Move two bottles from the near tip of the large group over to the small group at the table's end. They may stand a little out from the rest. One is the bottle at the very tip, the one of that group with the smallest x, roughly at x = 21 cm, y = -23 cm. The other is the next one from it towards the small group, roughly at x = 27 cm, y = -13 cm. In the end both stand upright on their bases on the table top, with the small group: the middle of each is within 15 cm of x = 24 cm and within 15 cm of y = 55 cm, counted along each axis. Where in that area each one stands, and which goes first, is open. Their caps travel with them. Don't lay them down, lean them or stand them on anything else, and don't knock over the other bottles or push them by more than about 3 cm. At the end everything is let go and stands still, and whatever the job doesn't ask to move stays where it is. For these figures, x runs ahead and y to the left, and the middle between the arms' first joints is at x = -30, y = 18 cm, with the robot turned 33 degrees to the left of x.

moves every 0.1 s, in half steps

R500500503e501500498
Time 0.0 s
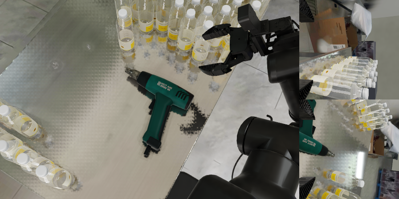C567 R534684365419558513516500599106e614694304 L427719237425526561563499578105e544694148

R502504507500502500500e504496498
R503506515500506500500e509494495
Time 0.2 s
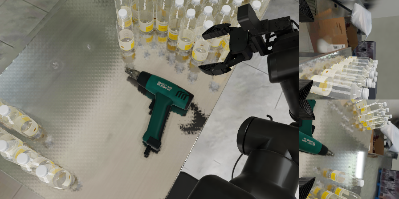C567 R534684366419557514517500599106e615694304 L427719237425526561563499578105e544694148

R508510522501508498500e515488494
R511512527501510498500e519486492
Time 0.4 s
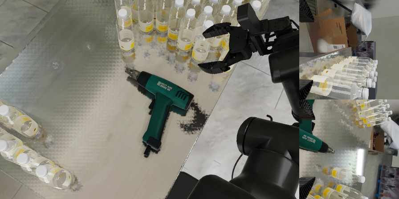C567 R535685369420557517520499598106e616692303 L427719237425526561563499578105e544694148

R512514533501512498500e522482492
R514514537501514498500e525478492
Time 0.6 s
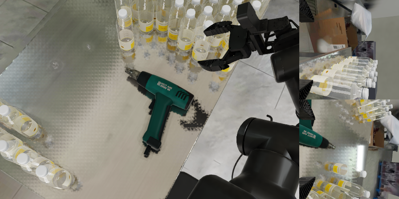C567 R536686372421557521524499597106e618691303 L427719237425526561563499578105e544694148

R517514539501518498500e526476490
R521514540500520500500e527474489
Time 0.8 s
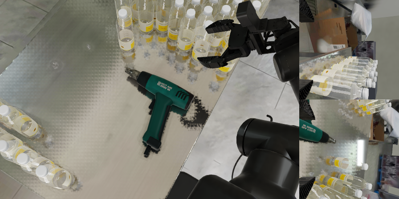C567 R537688376422557526531498595106e621688302 L427719237425526561563499578105e544694148

R525512543500520500500e527472489
R529510544500522500500e529470490
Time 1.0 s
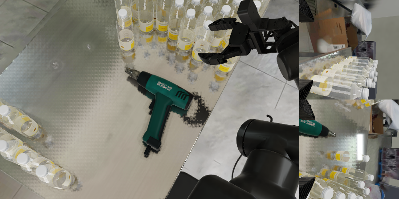C567 R539689381424557532538498592106e624686301 L427719237425526561563499578105e544694148

R529508541500524500500e527468489
R531506541500524500500e526468490
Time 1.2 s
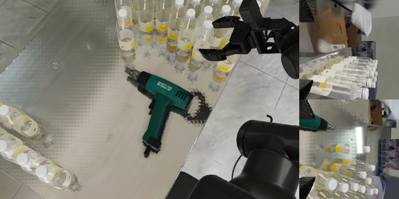C567 R542689385427556539546498589106e626682300 L427719237425526561563499578105e544694148

R535502539500524500500e525468492
R537502537498524499500e523468493
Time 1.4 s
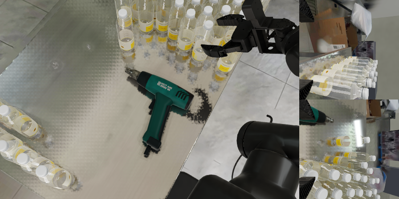C567 R544689388429556544552499586106e628680299 L427719237425526561563499578105e544694148

R538500533498524499500e521468494
R536498529498522499500e519472492
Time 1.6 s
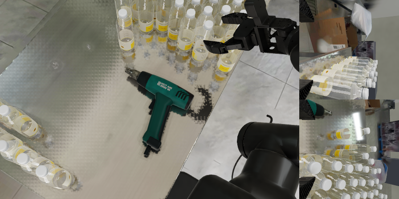C567 R547689391434556549559499581106e630677299 L427719237425526561563499578105e544694148

R536498526498520499500e515474494
R531498522498518499500e514478496
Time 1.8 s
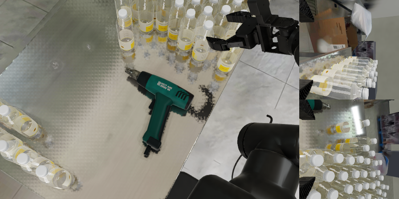C567 R551689394437557554565499576106e632675298 L427719237425526561563499578105e544694148

R526498516498516499500e511480496
R518498512498512499500e508486496
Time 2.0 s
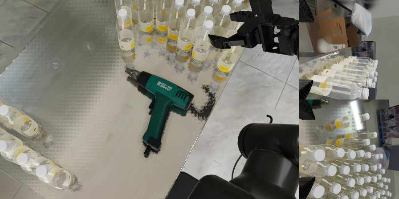C567 R554689396442557558570500571106e633672298 L427719237425526561563499578105e544694148

R514498508500506500500e504492498
R506500505e503496497
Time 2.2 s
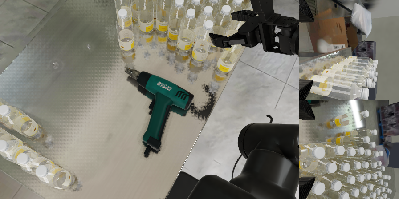C567 R554688396442557559571500570106e633672298 L427719237425526561563499578105e544694148

hold
hold
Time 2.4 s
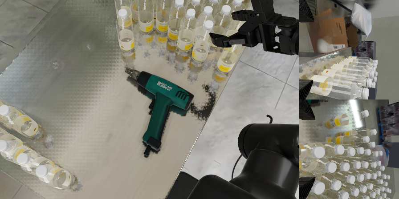C567 R555688397442557559571500570106e633672297 L427719237425526561563499578105e544694148

hold
hold
R498506506500500500460
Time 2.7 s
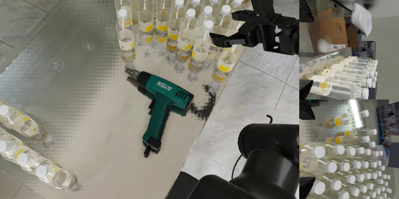C567 R555688397442557559571500570106e633672297 L427719237425526561563499578105e544694148

R496510512500500500460
R490514515497500500460
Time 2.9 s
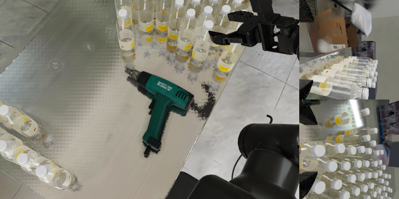C567 R555690398443557559571500570082e633672298 L427719237425526561563499578105e544694148

R488512518499500502468
R488512518500500500485
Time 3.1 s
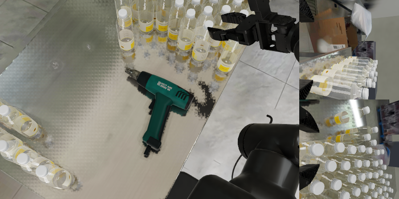C567 R554692400443558559572500570062e633672300 L427719237425526561563499578105e544694148

R488514518500498500494
R486514517
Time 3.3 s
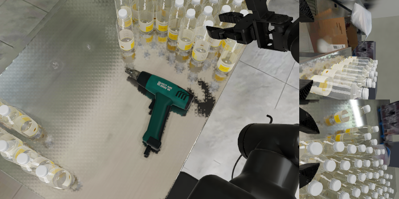C567 R553693402443558558571500570059e632672301 L427719237425526561563499578105e544694148

R486518517
R485518516
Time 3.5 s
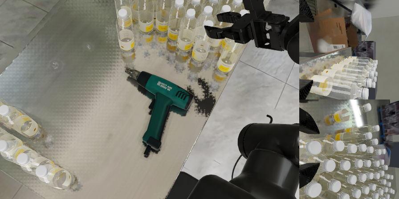C567 R552695404443558558571500570059e632672303 L427719237425526561563499578105e544694148

R484516513
R486514511
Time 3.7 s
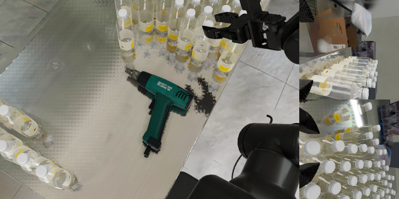C567 R550697405442558558571500570059e631672304 L427719237425526561563499578105e544694148

R486514511
R491508508500500500461
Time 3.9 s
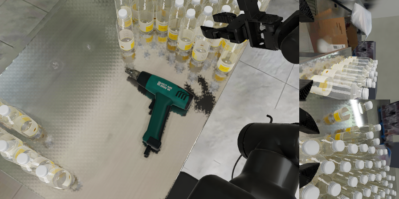C567 R549698406443558558571500570055e631673304 L427719237425526561563499578105e544694148

R496500502500500500461
R499496502502500501469
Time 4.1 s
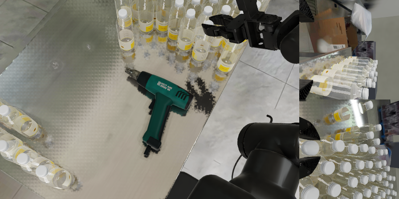C567 R549698406443558558571500570033e631673305 L427719237425526561563499578105e544694148

R497498500502500501487
R497498500500500500489
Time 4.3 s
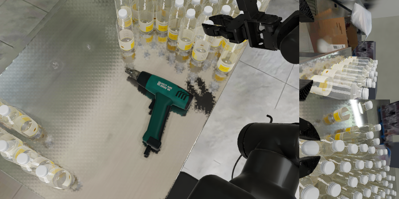C567 R549698406442557558571500570032e631673305 L427719237425526561563499578105e544694148

R497498500500500500489
R497498500500500500489
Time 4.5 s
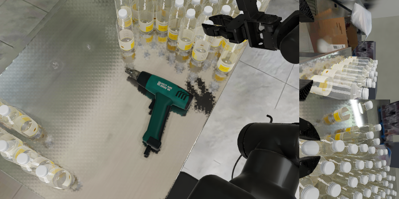C567 R549698406443558558571500570032e631673305 L427719237425526561563499578105e544694148

R498482499
R498466499
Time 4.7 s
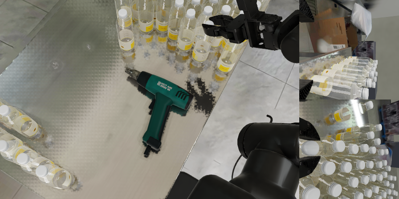C567 R549698405443559557571501570032e631673306 L427719237425526561563499578105e544694148

R494432498
R490404500506498502490
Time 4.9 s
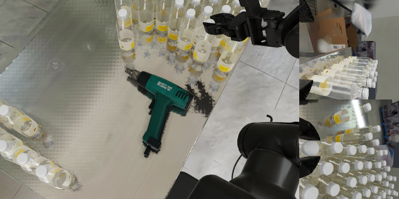C567 R549695404443560556571502570032e631672307 L427719237425526561563499578105e544694148

R480386486507490503490
R473382473506484502490
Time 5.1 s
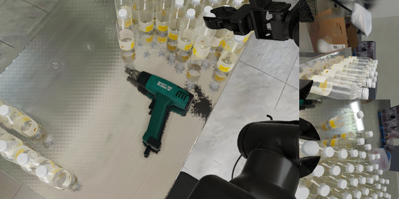C567 R546682401440559554568502574032e630668312 L427719237425526561563499578105e544694148

R471398469504482501490
R476418473506484499490e516440515
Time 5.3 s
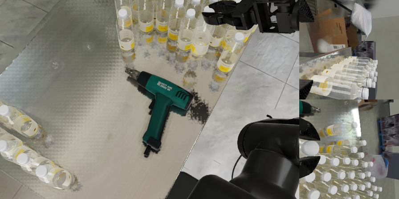C567 R543673398436558550563501578032e631664315 L427719237425526561563499578105e544694148

R487456484504492501490e517456498
R498482499
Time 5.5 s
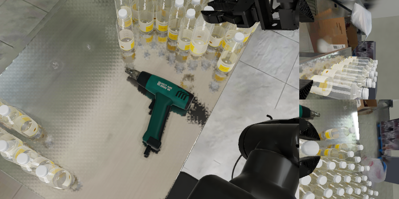C567 R543670396435558549561501579032e632660315 L427719237425526561563499578105e544694148

R502494501
R497490500
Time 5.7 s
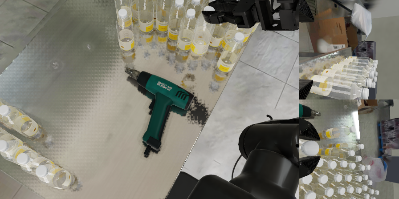C567 R543670396436558550561500579032e632660315 L427719237425526561563499578105e544694148

R496490502
R497490503
R496490502
R496490502
R497490500
R497490500
R489488501502498501490e498498506
R466484498502492504490e493494518
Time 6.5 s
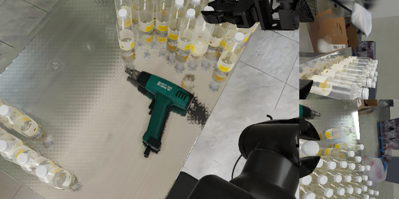C567 R541670396435558549560501580032e632659316 L427719237425526561563499578105e544694148

R434478496502486507490e488488531
R402474491502480510490e480484548
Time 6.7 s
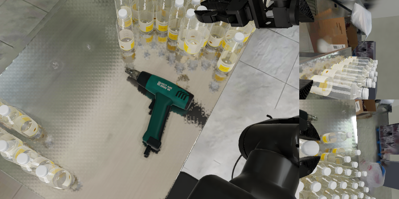C567 R534669395431557545556502583032e630658319 L427719237425526561563499578105e544694148

R374470481504474511490e469478560
R353468469501470511490e461472571
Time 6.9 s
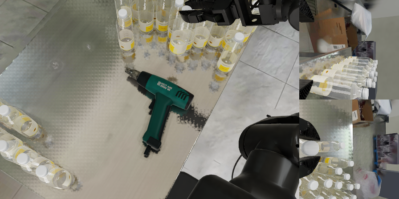C567 R525667394427555541550502587032e628657324 L427719237425526561563499578105e544694148

R336466455500466513490e449464579
R326468442497464513490e439458582
